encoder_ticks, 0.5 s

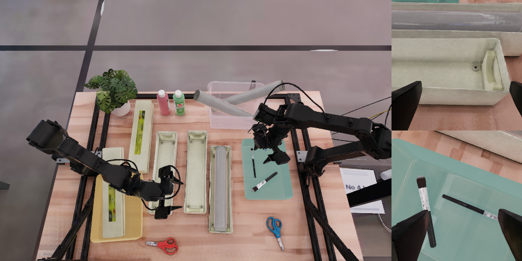R joints -25 70 50 -62 -25 -45, 26 -240 119, -32 29 -90, 90 39 -19, 62. L joints -24 89 42 6 -18 -15, -123 75 100, -2 -79 -61, -100 2 0, 80. Camera -301 16 1025, 43 0 -90, 0 -100 0
1766,2844,2612,1345,1768,1541,62,1770,3065,2525,2120,1838,1877,80

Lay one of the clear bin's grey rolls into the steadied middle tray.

1735,3095,2998,1133,2065,1575,63,1790,3111,2531,2189,1854,1901,80
